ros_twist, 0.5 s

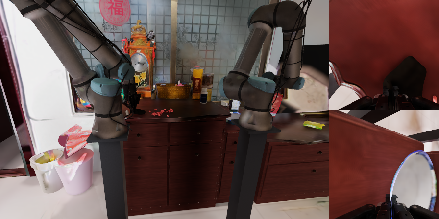R 331 -517 39, 0 67 -74, 0 74 67, 4. L 251 256 139, 13 -13 -98, 68 -71 19, 9. Camera -715 199 445, 95 -13 -30, -13 -99 1

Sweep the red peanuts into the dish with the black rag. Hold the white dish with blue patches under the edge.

right_twist: {linear: {x: 0.000, y: -0.028, z: 0.034}, angular: {x: 0.01, y: 0.00, z: 0.00}}
right_gripper: {position: 0.035}
left_twist: {linear: {x: 0.000, y: -0.002, z: 0.000}, angular: {x: 0.00, y: 0.00, z: -0.56}}
left_gripper: {position: 0.000}
